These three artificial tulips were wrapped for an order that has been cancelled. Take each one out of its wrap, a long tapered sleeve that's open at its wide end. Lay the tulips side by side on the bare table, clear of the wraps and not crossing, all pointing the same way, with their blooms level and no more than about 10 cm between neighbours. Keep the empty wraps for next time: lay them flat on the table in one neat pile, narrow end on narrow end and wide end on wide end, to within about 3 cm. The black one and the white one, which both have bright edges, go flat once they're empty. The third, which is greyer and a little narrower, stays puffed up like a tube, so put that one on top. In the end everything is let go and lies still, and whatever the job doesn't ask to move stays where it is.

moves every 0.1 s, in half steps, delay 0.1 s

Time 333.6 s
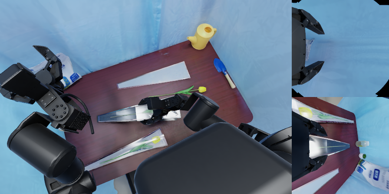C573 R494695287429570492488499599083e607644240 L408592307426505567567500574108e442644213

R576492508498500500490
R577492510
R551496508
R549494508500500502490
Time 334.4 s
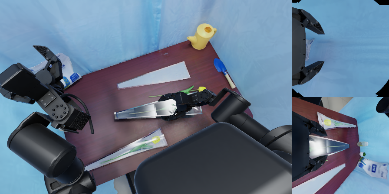C573 R519689291425566490487500599083e624633232 L408592307426505567567500574108e442644213

R559482512499502506490
R552476510498502511490
R552460510498500517490
R553454516498502519490
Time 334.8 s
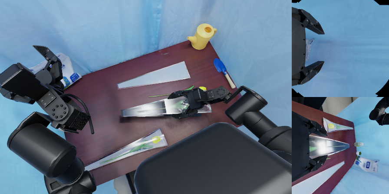C573 R529683293419558490487500599083e629628228 L408592307426505567567500574108e442644213

R544450512497502521490
R525470508499502513490
R512494505
hold
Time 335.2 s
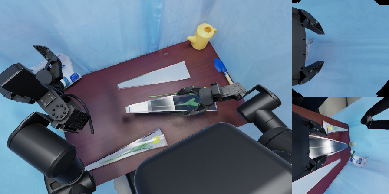C573 R535676294414550490488500599083e630625224 L408592307426505567567500574108e442644213

hold
hold
hold
hold
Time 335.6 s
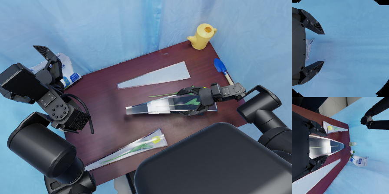C573 R535676294414550490488500599083e630626224 L408592307426505567567500574108e442644213

R470500497
R441502494
R440498490
R438496491
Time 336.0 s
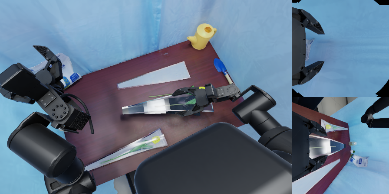C573 R527677294414550490489499599083e628628226 L408592307426505567567500574108e442644213

R430498490
R436496489
R436496491
R428498493
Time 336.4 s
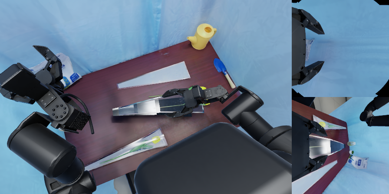C573 R516677292414551491489500599083e623633229 L408592307426505567567500574108e442644213

R425494489
R426494491500502502490
R424494494
R420494491498502500490
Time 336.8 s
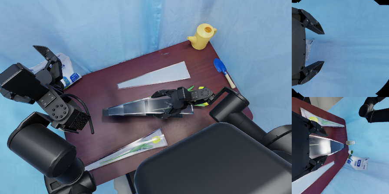C573 R501677291414551492491500600083e616638232 L408592307426505567567500574108e442644213

R445494495
R445492495500502502490
R436498501500504500490
R420494495500504500490
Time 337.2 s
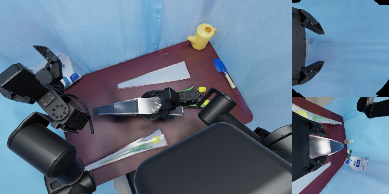C573 R489677291414551494493500600083e608643235 L408592307426505567567500574108e442644213

R444494497
R443492495500502500490
R435498502500504498490
R419492495500504500490
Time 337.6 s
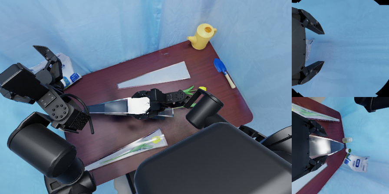C573 R477677291415552497497500600083e599647238 L408592307426505567567500574108e442644213

R444494497
R443494495500500498490e462508538
R435498502501502494490e453506551
R421490497501500496490
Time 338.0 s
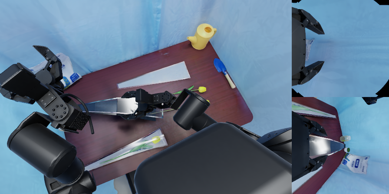C573 R465677292416554500500500600083e589649243 L408592307426505567567500574108e442644213

R446492497
R451492510501496494490
R444496524501494487490e440488583
R455486519502494493490e462488571
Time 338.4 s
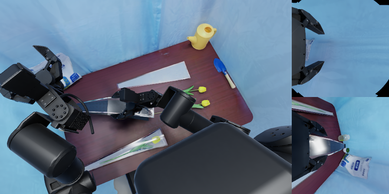C573 R454676293419558498498501600083e579649253 L408592307426505567567500574108e442644213

R480488538504490493490
R492496553501486487490
R514494573503486489490
R530492571504486491490e521462584
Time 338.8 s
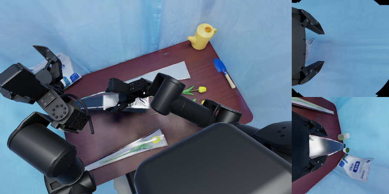C573 R452674301423563491489500599083e574645267 L408592307426505567567500574108e442644213

R539500569502490491490e530464571
R545498567505492495490
R550500560503492495490
R556504560501492496490
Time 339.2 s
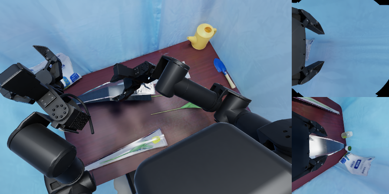C573 R460674313426566486482500598083e579639278 L408592307426505567567500574108e442644213

R535500541
R541504539501498498490
R548502538500496500490
R563506555500498498490
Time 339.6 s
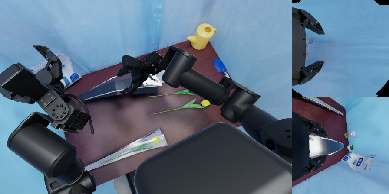C573 R468674321427566484478499598083e584636282 L408592307426505567567500574108e442644213

R544504539
R545504534501498498490
R556504534
R569510545500498500490
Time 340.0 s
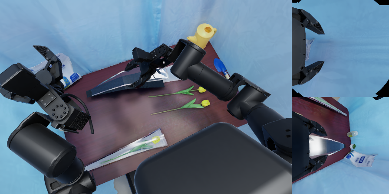C573 R478675328428567483476499597083e591633284 L408592307426505567567500574108e442644213

R549508531
R550510527
R558510525
R574516533500500498490
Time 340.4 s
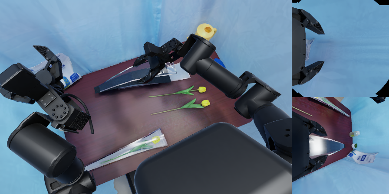C573 R489676334427566482475499597083e597631284 L408592307426505567567500574108e442644213

R553512522
R550516521
R558522517
R563528522
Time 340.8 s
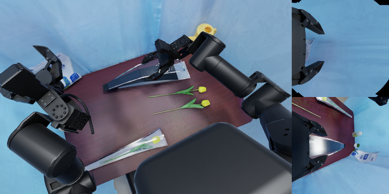C573 R499679338428566481474499597083e602629283 L408592307426505567567500574108e442644213

R556538517499500496490
R551548516
R538538511
R524546504499502496490
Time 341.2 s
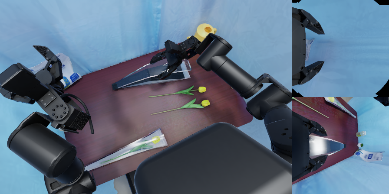C573 R509686341428567481474500597083e604629282 L408592307426505567567500574108e442644213

R516554504501500496490
R512546499
R506538499
R502536501501500498490
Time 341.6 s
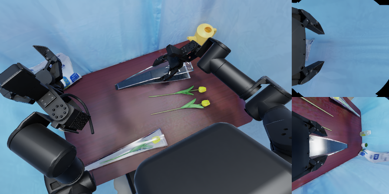C573 R511695342430569482474499597083e603630282 L408592307426505567567500574108e442644213

R503540497
R501526498
R502522500500500498490
R500518502
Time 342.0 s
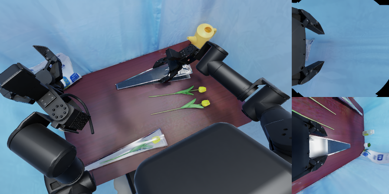C573 R512701342431570482474499597083e601631282 L408592307426505567567500574108e442644213

R500516500
R500514500
R500514500500500498490
R498514500
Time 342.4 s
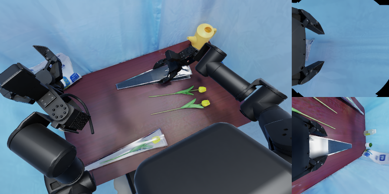C573 R512704342431570482474500597083e600632282 L408592307426505567567500574108e442644213

R498514500
R500510500
hold
hold
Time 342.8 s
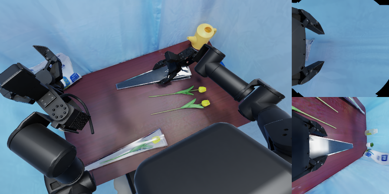C573 R512706342431570482474500597083e599632282 L408592307426505567567500574108e442644213

hold
hold
R500500500501500498526
R500500500500500498526
R500498498500500500522
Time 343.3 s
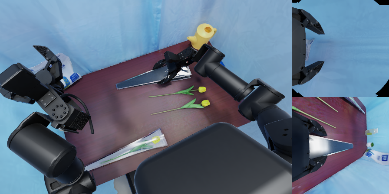C573 R511706342432571482474500597099e599632282 L408592307426505567567500574108e442644213

R502500500500500500509
hold
hold
hold
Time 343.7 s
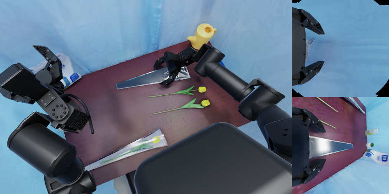C573 R511706342432571482474500597108e600631282 L408592307426505567567500574108e442644213

hold
R506474501
R511450503
R515436509
R514438507
R509462502
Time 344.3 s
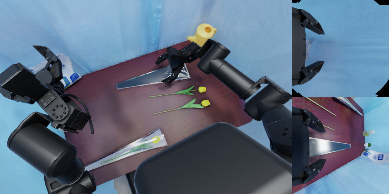C573 R514695343432571482474500597108e604630282 L408592307426505567567500574108e442644213

R502488501
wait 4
R494498499e500500500
R477492497501502504500e496500501
R452482495500504508500e493500504
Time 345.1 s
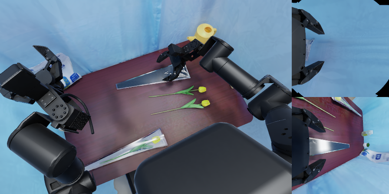C573 R513693343431570483475499597108e605629282 L408592307426505567567500574108e442644213

R429474489501506512500e489500507
R412468485501506514500e485500508
R399466473499506515500e480500511
R390462463498508515500e479500513
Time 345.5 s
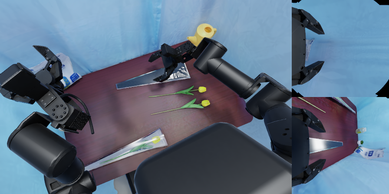C573 R497687341424563487481497598108e603629284 L408592307426505567567500574108e442644213

R387462450495508514500e477500514
R387464433493508512500e475498514
R389468418492506508500e473498517
R400478401490504502500e471496517
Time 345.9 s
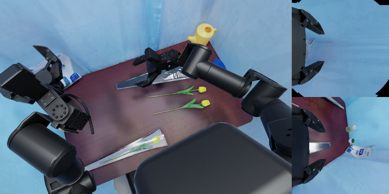C573 R474680329418556491490501599108e598628287 L408592307426505567567500574108e442644213

R412486386491502498500e471496517
R429496371492500494500e471494517
R451506358493496487500e471494517
R473516350494494483500e471492517
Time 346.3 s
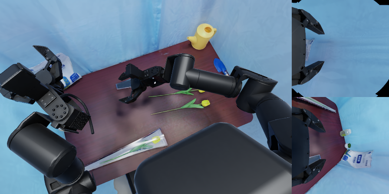C573 R460680305420559489493508599108e592627290 L408592307426505567567500574108e442644213

R493520347497490480500e471492517
R516526348503486477500e473490517
R536526353506484476500e473490517
R554526361508480475500e477490514
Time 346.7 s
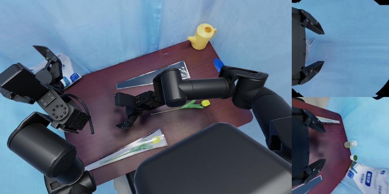C573 R463686275432571485488510599108e587626293 L408592307426505567567500574108e442644213

R566524377511478477500e479490513
R573520394513478478500e481490513
R577518409514478480500e481490513
R573512427513478485500e484490510
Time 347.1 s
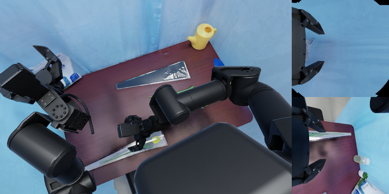C573 R478690253447583482475505597108e583624295 L408592307426505567567500574108e442644213

R567510445511480487500e488492509
R554506458510484489500e489494507
R540502472508488492500e489494505
R523500484505492497500e495496503
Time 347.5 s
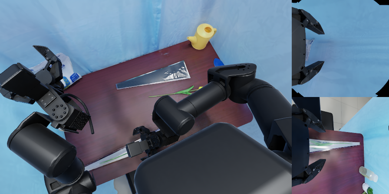C573 R489692244456588483465501594108e581623296 L408592307426505567567500574108e442644213

R509500494e499498502
hold
hold
hold
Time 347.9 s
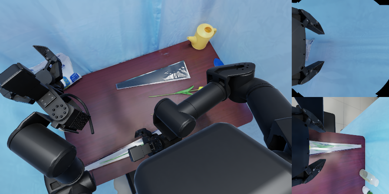C573 R490692243456588483463500593108e578623296 L408592307426505567567500574108e442644213

hold
R484524496504500491490
R470546489508500484490
R469540481505498486492
R477536483503498489491
R485536489504500491494e451498493
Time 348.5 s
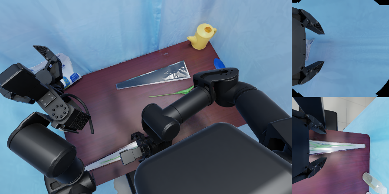C573 R485700242465593487463498593098e568626293 L408592307426505567567500574108e442644213

R486532487502500491495e456494498
R489526497502498493500
R491520498
R495518497
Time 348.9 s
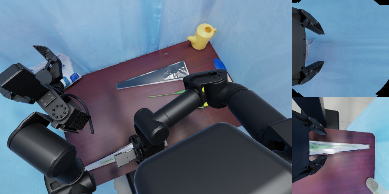C573 R483705240469594488462499593093e561626292 L408592307426505567567500574108e442644213

R497516497
R499514494
R499514494
R499514494
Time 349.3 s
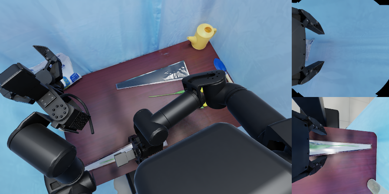C573 R482708240469594489462499593093e561627292 L408592307426505567567500574108e442644213

R497512497
R499508496500500498460
R499504496502500500460
R501500496500500500467
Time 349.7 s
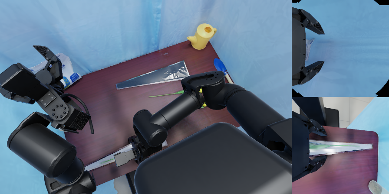C573 R482709239469594488462499593067e560627291 L408592307426505567567500574108e442644213

R500502500500500500486
R504502501500502498491
R504500501500502498491
R504502501500500498491
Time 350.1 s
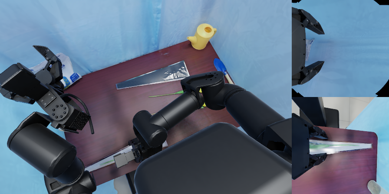C573 R482709240469594489463498593062e560627291 L408592307426505567567500574108e442644213

hold
hold
hold
hold
R519474510
